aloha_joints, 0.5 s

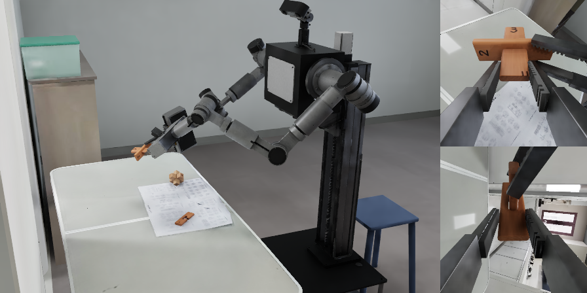R joints 146 -94 -141 -81 -7 65 -43, 601 -21 240, 93 21 -31, 30 5 95, 27. L joints -132 -100 117 -78 -40 70 6, 609 20 241, 36 -74 -57, -73 -60 31, 27. Camera 950 1674 864, -32 -88 -34, -94 35 0
[-2.302, -1.738, 2.045, -1.360, -0.690, 1.223, 0.111, 0.30, 2.547, -1.648, -2.454, -1.412, -0.124, 1.128, -0.749, 0.29]

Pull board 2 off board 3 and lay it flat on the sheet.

[-2.303, -1.736, 2.043, -1.357, -0.688, 1.220, 0.113, 0.00, 2.529, -1.645, -2.416, -1.407, -0.124, 1.106, -0.790, 0.00]
